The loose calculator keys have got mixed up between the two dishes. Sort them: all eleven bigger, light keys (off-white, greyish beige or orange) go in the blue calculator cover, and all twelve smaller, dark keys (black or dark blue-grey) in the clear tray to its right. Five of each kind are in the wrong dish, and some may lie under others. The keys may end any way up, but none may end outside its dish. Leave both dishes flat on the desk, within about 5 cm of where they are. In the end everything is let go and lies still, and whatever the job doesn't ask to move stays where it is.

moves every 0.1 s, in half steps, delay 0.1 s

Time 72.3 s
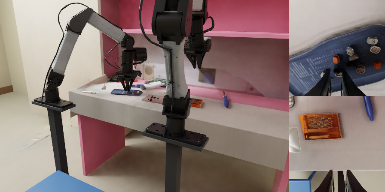C518 R553547485517595528586499449018 L477591544498600499586501449016

L500510500
L500508500
L498506498500498500484
L498502498500502500484
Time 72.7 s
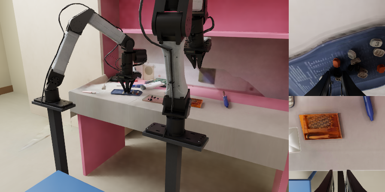C518 R553547485517595528586499449018 L477592544498600498586500449008

L498502500500502502494
L498502500500500502494
L500490500502500498494
L504480501503500494494
L508462503506500489494
L511444504507500485494
L519402495512498488494
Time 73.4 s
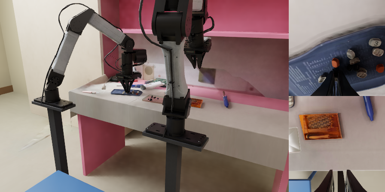C518 R553547485517595528586499449018 L477592544499600498586500449008

L527362486514498492494
L536360490516498491494
L542376491517498485494
L523452498508498491494
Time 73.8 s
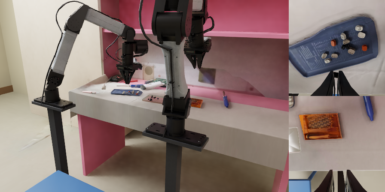C518 R553547485517595528586499449018 L479577542498600501586502449008

L509516506498498498494
L505528505
L500528500495500503494
L498512498
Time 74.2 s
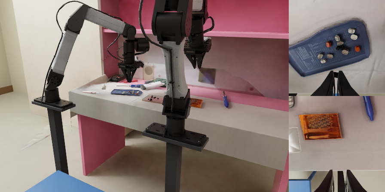C518 R553547485517595528586499449018 L480579542498600500586502450008

hold
hold
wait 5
L519498481501504496494
L537500460501506492494
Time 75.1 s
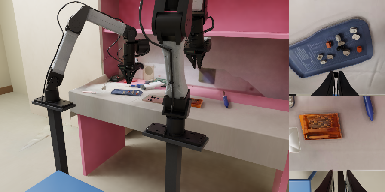C518 R553547485517595528586499449018 L480580542498600499586501449008

L565486438504518474494
L589472420507530459494
L589478418511534457494
L584478421518534456494
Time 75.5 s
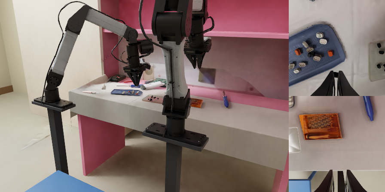C518 R553547485517595528586499449018 L494581533517598503578488439008

L569514430515528470494
L547548441513522486494
L541540462510510491494
L541530474505500495494
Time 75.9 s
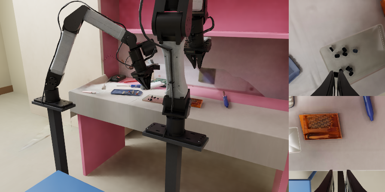C518 R553547485517595528586499449018 L506584523535594504566479428008

L527502484505498495514
L524474490504496490513
L512460498502498488509
L501454504500500488500
